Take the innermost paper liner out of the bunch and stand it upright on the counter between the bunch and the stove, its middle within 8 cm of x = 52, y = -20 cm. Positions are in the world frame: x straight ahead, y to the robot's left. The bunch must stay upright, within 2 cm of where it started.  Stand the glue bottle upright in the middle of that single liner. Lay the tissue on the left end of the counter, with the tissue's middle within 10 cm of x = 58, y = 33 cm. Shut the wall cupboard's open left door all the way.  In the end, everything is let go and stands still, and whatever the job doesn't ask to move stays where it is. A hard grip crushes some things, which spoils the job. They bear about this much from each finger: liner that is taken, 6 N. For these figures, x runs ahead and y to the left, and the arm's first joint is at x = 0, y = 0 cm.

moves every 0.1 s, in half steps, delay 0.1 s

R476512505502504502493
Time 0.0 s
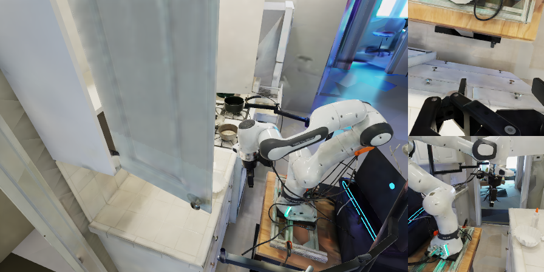C537 R563714433517599497487500401087e669623434

R451524509506508503493
R410544520511514505483
R380560527517518504489
R357570534521522504478
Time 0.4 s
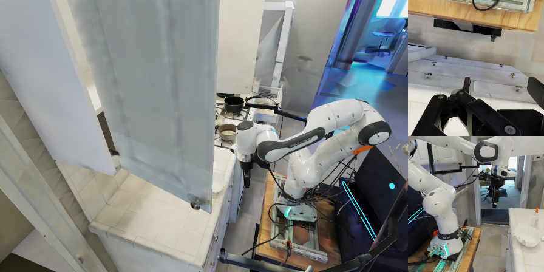C537 R556717434512599499484501401073e663621434

R343574535521522504488
R334574532520524502476
R332576530518524502486
R344570527516522502480
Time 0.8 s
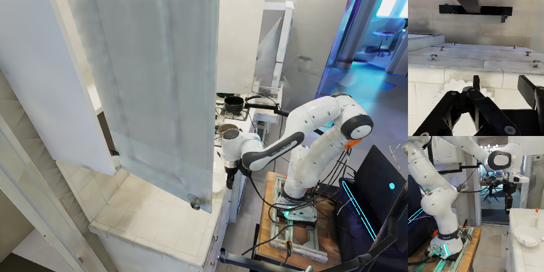C537 R537727439508599508473510404052e642614434

R356566524514520502488
R383552517510516503488
R405538512508514503494
R434522507506510501500
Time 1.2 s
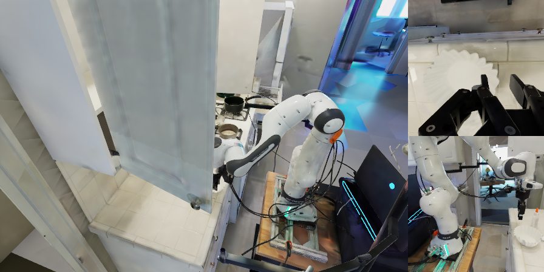C537 R519736442507599514465516408034e619612438

R458508505504506502500
R474500503
R482496504
R487496505
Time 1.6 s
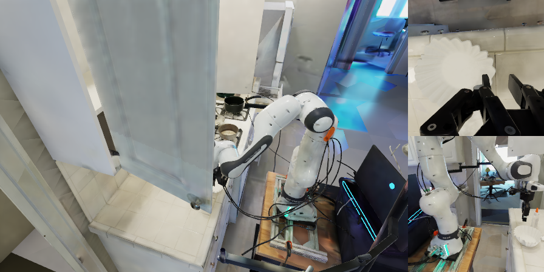C537 R514738442508599514463516409032e612613440

R489496507
R490498505
R492500503
R496502502
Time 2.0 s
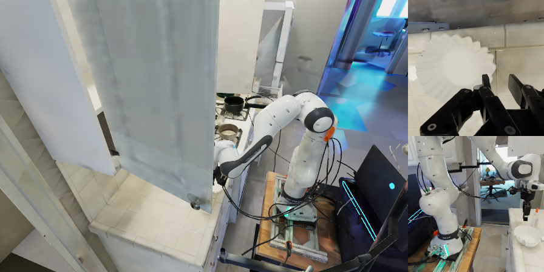C537 R513738443507599516462517409032e612613440

hold
hold
hold
hold
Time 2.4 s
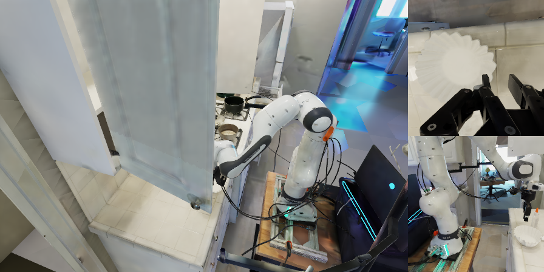C537 R512738443507598516461517409032e610613441

hold
R500516502
R501536506
R499554508
R497566510
R500560514
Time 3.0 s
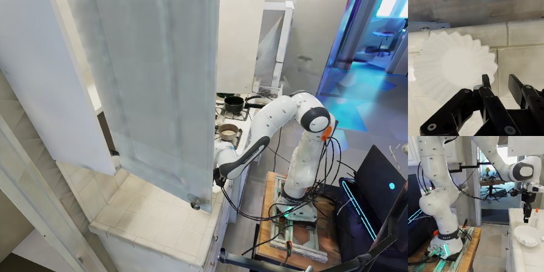C537 R512742444508598517462518409032e608614441

R504548516
R508526521
R511508525
R513498527
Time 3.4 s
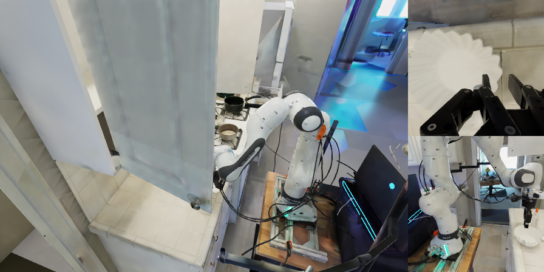C537 R512748446509598516462518409032e603615444

R515494529
R517492530500496504500
R520488532500494504500
R519488524500494504500
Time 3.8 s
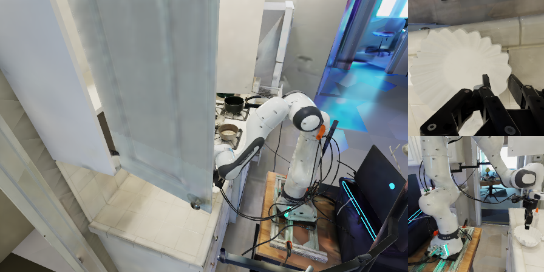C537 R512749449509598516460518410032e603615444

R516488518500494504500
R515492510500494504500
R515492506498494504500
R515494506498494504500
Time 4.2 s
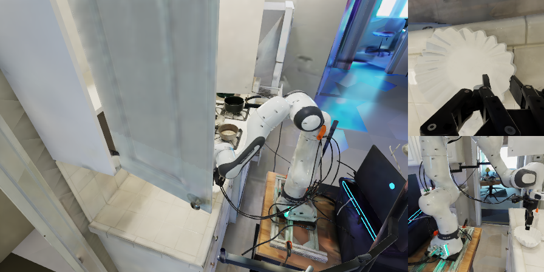C537 R513748451509598516460518410032e605615444

R513494507498494504500
R513494505
R510494501
R506496497
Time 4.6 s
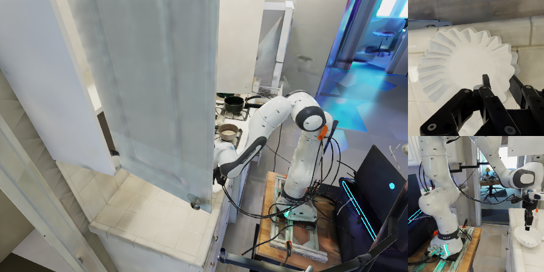C537 R514747452507598517462518409032e606614444

R501498494
R499500492
R497502492
R497504494
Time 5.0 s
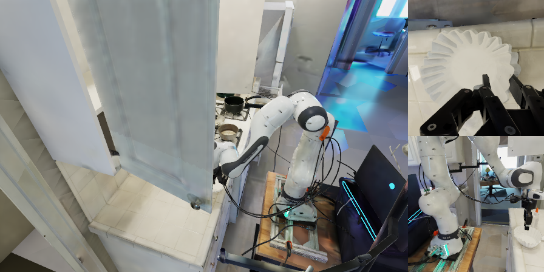C537 R515747452506598516462518409032e608614443

R498504496
R498502498
R498502500
R498502500
R498502500
R498502500
R498502500
R498502500
R498502500
R496502500
R500508500508496497494
R504514502515492494494
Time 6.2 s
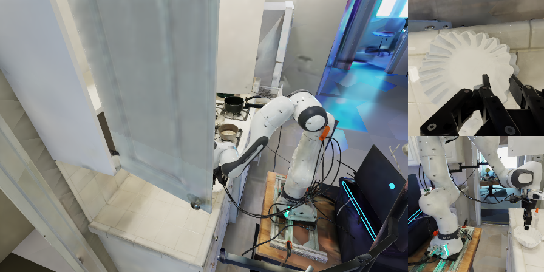C537 R515747452506599516462517409031e608614443

R504518504521492492492
R503520506527496489500
R501518506531500489494
R497518506531502491500
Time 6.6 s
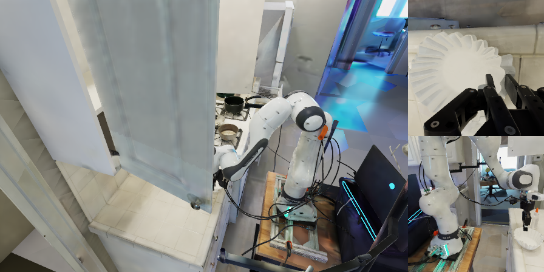C537 R516750452509597523467525409022e605615443

R495516507531502491494
R495514507529502491500
R493508507524504495500
R491502507518504498500
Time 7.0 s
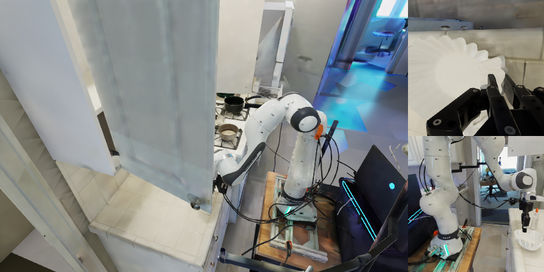C537 R517753451514593534470537412016e600616444

R493496509512504501500
R493492511510502501500
R495492511510502501500
R495492511510502501500
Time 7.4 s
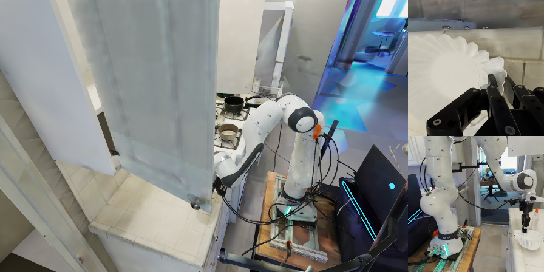C537 R516754451515592536470539413015e597617444

R497494506508502501500
R498498502
R498500502
hold
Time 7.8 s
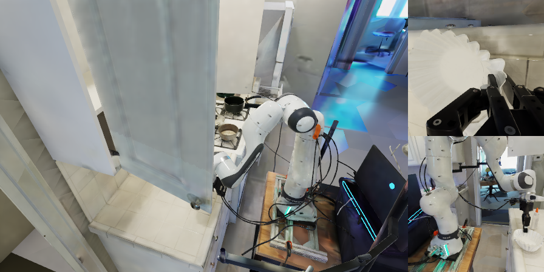C537 R516753452515591540469542415015e597617444

hold
hold
hold
hold
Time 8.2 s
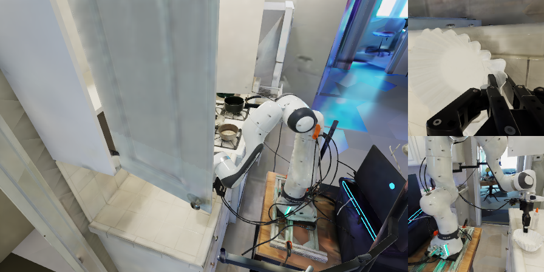C537 R516753452515590540468543415015e597618444

hold
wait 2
R500488498494500503500
R500476496490500503500
R499464494487500505500
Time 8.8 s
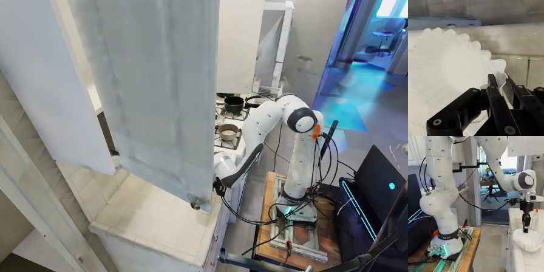C537 R516753453515590540468543415015e597617444

R501456490481498506500
R503450490479498508508
R505448489477498509508
R512448497469498513521
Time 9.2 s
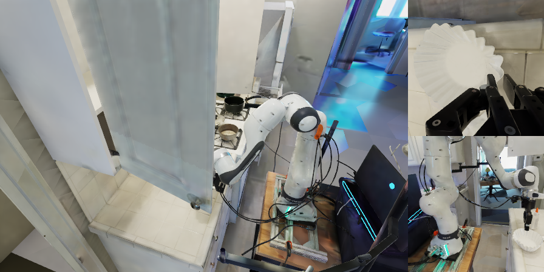C537 R514748452514593534467537413021e601616444

R516450502460498516515
R519454510460498518522
R520458516466498518513
R517470512477498515509
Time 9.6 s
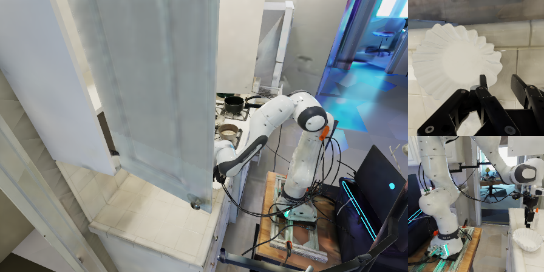C537 R514742452510598518465520408041e608614443

R514480502485496512500
R512490495491498509500
R509494493493498509500
R508494495495498507500
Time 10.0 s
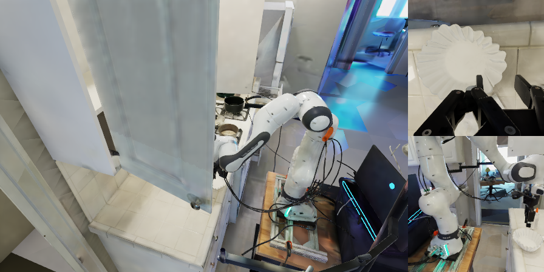C537 R515740454507599512465514407048e613613442

R508494495495498507500
R508492497497498506500
R506492497
R504494498
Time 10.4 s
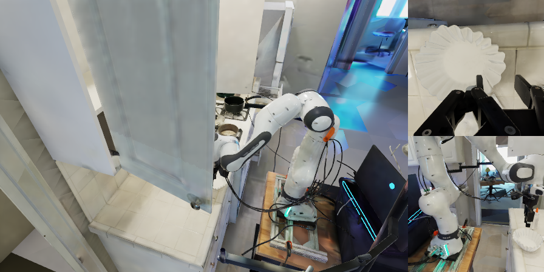C537 R516740454504599510465511407048e614613441

R502498496
hold
R498504498
R498504500
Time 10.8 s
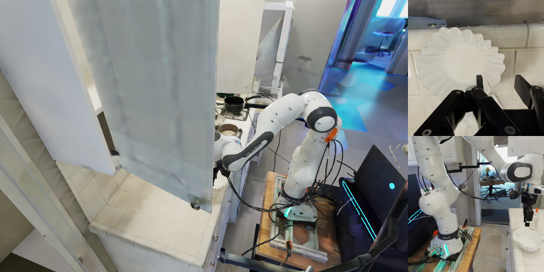C537 R516739453503599510466511407048e616612440

R496504500
R496504500
R496504498
R496504498
R496504498
R496504498
R496502500
hold
R496498500
